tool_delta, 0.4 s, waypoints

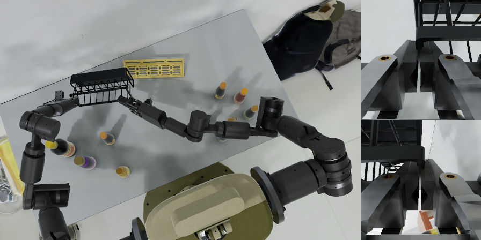R -224 1357 328, -83 32 46, 19 93 -30, 2. L -412 1343 327, 12 90 41, 98 -18 9, 2. Camera 1503, 0 98 18, 100 0 0

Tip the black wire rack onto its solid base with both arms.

R492508520485498530498 L511482512505495503498
